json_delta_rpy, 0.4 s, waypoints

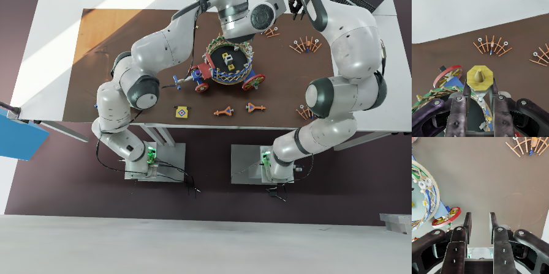R 544 -371 376, -2 -5 -100, 1 -100 5, 26. L 541 -204 372, 69 -17 -70, -26 -97 -2, 26. Camera -219 11 1142, 25 1 -97, 3 -100 0

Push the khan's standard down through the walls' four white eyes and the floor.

{"right": {"position": {"x": 0.0, "y": 0.1, "z": 0.0}}, "left": {"position": {"x": -1.3, "y": 0.8, "z": -25.9}, "rotation": {"roll": -0.2, "pitch": -0.7, "yaw": -0.6}, "grip": 0.00}}
